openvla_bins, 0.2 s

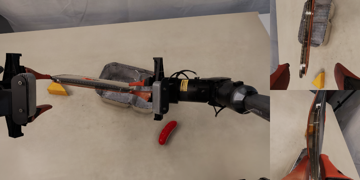R -1 -5 617, -90 -4 43, -2 -99 -12, 15. L -201 5 500, 48 -9 87, -3 99 12, 60. Camera 717, 0 -50 -86

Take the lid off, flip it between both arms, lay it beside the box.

128 128 128 128 128 128 1 134 123 136 129 129 134 130
